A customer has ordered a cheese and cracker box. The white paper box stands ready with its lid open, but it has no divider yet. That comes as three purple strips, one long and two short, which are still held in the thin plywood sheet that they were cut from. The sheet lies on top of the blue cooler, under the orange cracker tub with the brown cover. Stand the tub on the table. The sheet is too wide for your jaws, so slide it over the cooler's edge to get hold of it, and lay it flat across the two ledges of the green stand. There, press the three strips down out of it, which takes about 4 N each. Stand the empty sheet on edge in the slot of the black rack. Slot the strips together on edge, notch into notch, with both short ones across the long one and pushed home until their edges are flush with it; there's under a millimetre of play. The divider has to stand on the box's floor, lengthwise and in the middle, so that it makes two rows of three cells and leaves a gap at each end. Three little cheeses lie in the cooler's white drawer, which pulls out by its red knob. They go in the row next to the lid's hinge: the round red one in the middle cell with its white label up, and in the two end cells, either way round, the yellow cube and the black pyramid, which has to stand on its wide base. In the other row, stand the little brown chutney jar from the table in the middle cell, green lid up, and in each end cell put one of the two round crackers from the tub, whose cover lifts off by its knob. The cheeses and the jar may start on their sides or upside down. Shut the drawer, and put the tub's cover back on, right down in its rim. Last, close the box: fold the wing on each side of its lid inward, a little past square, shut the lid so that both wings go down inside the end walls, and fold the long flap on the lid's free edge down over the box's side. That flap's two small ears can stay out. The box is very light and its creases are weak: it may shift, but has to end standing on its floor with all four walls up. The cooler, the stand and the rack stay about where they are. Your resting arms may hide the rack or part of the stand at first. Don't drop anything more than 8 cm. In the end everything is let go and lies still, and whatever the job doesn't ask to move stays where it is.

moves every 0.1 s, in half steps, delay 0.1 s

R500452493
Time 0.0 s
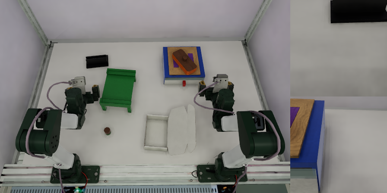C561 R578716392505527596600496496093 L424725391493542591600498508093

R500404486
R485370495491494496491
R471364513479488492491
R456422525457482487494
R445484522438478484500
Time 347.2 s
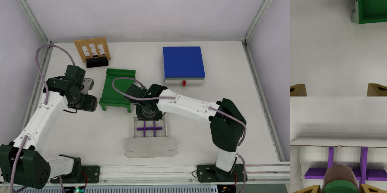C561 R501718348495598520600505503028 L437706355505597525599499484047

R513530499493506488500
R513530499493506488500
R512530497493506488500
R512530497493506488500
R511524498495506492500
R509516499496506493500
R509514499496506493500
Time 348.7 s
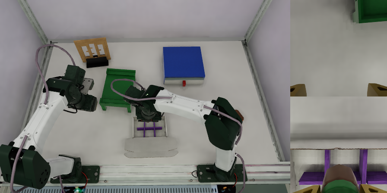C561 R501722348498598518600502501028 L437705355505597525599499483047

R507500500
R507500500
R507500500
R507500500
R507498500
R506498501
R506498501
R504498502
R504498502
R504498502
R504498502
R504498502
R504498502
R504496502
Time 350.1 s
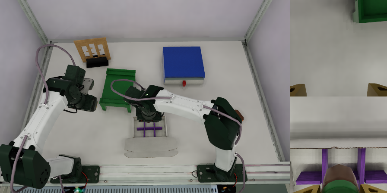C561 R502722348500599517600500501028 L437706355505597525599499483047

R502496503
R499496503
R499496503
R499496503
R498502504502500503500
R497508507
R497518507
R496524505
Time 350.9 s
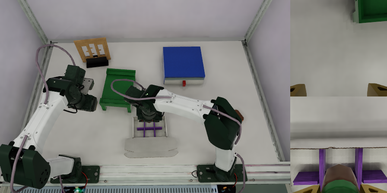C561 R502722348500599517600500500028 L437706355505597525599499483047

R496530505
R498530504
R498526501
R500524500
R502522499
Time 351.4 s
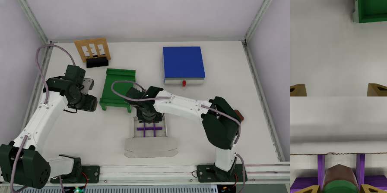C561 R503726348500599517600500500028 L437706355505597525599499483047

R502520499501498502500
R500516500
R498510501
R498510501
R498510501
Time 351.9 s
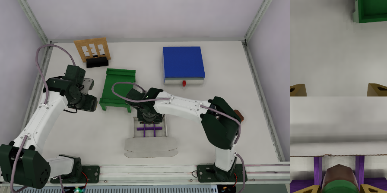C561 R503727348500599517600500500028 L437706355505597525599499483047

R500510500
R500510500
R500510500
R500510500
R500510500
R498506501
R497502502
R497498502
hold
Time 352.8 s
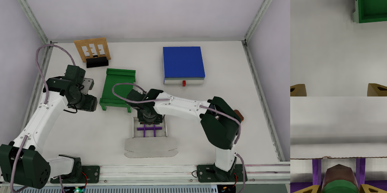C561 R503729348500599517600500500028 L437706355505597525599499483047

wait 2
R498502501
R497504502
R495506503502500503500
R493510504
R497514502
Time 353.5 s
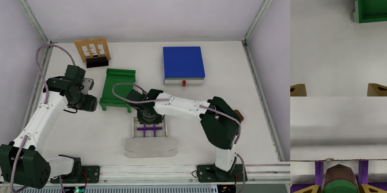C561 R502729348499598518600501500028 L437706355505597525599499483047

R497512502
R500516500500500500500
R500516500
R502518499499500498500
R502520499
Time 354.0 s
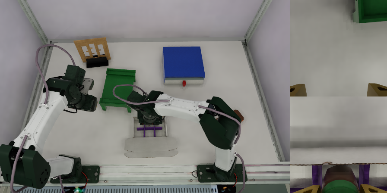C561 R503731348499598518600501500028 L437706355505597525599499483047

R502516499
R500512500
R500506500
R500506500
R500506500
R500506500
R500506500
R500506500
R500506500
R500504500
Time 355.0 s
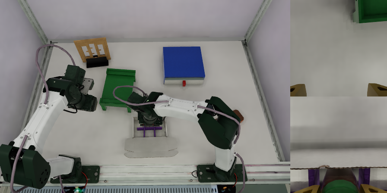C561 R503733348499598517600501500028 L437706355505597525599499483047

hold
hold
hold
R500500500499500498514
R500500500499500498508
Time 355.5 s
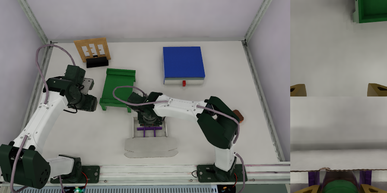C561 R503733348499598517600501500032 L437706355505597525599499483047

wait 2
R498496501
R498496501
R498496501
R498496501
R498494501
R498496501
R500496500
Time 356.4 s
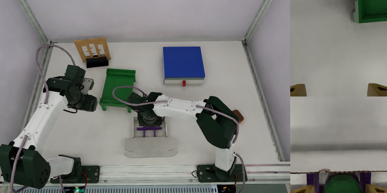C561 R503734348500599517600500500037 L437706355505597525599499483047

R500496500
R500496500
R500496500
R500496500
R500496500
R500496500
R502496499
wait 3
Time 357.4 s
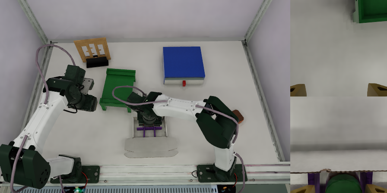C561 R503734348500599517600500500036 L437706355505597525599499483047

hold
R500488500
R500480500
R498472501
R500468500
R503436501508500502500
R504404500515500502500
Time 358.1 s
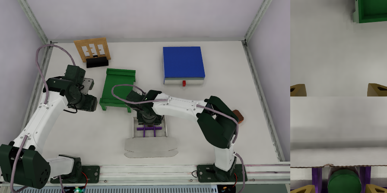C561 R502731348501599516600499500036 L437706355505597525599499483047

R525388522527500502506
R549382545537500503506
R570414560536500501500
R579450571534500498500
R585482572529498494500
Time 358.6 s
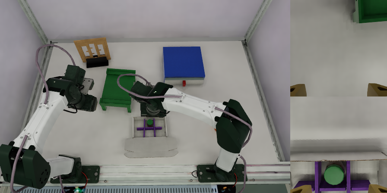C561 R510714355498595530600502498042 L437706355505597525599499483047

R556494552523496495500
R543488558526494500500
R543480565531494504500
R556478576534494505500
R543478562531496504500
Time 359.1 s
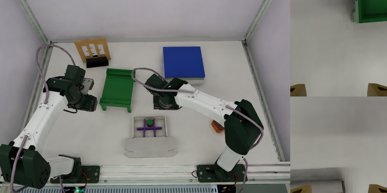C561 R523716365502593537600498498042 L437706355505597525599499483047

R538476566531494504500
R540476569533492503500
R555478577533494503500
R542476564531496504500
R536474565531494504500
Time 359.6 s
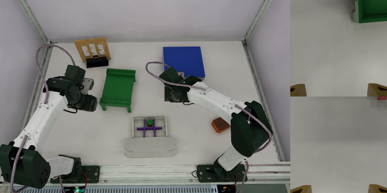C561 R534716375503589545600498497042 L437706355505597525599499483047

R538474568534492505500
R551474579535494504500
R535474561531494504500
R520484563530492507500
R515500566530490507500
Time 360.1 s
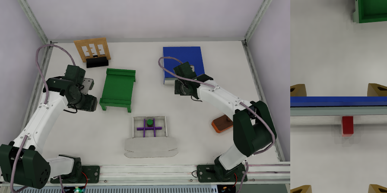C561 R544717385504584554600497498042 L437706355505597525599499483047

R518508567529492508500
R508530563523494507500
R491544557519492507500
R482548547514492508500
R485540540514492508500
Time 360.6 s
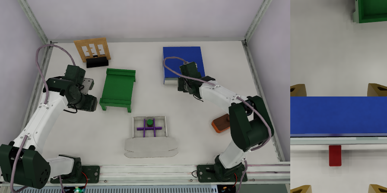C561 R548725394503581559600497499042 L437706355505597525599499483047

R485526537516494507500
R488520533516496507500
R487518529513496506500
R489510521511496507500
R490510518511496507500
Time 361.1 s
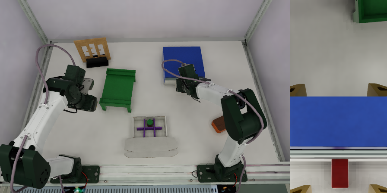C561 R547731397502580560600498499042 L437706355505597525599499483047

R492510517511496507500
R492514517510496505500
R492518514509496504500
R492516514509496504500
R492510514510498505500
